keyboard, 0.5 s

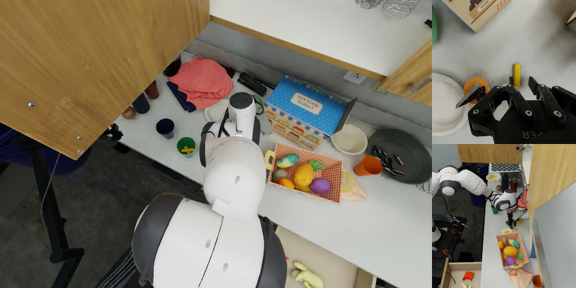R 129 837 372, 18 98 5, 27 0 -96, 38. Camera 1053, 0 92 40, 100 0 0

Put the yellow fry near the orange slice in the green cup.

> f1 x1
